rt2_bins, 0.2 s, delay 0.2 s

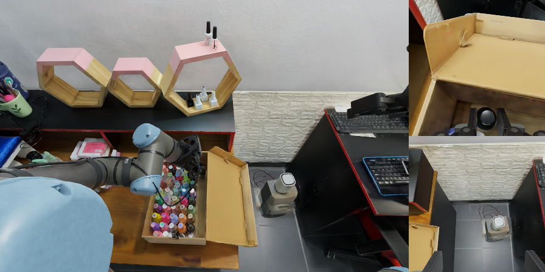R 379 -362 463, 49 1 -87, 0 -100 -1, 88. L 435 27 81, 10 -52 -85, -98 -20 0, 24. Camera 71 -2 791, 59 2 -80, 2 -100 -1

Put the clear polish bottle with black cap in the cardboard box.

0 128 128 128 128 128 128 0 129 133 157 128 128 132 159
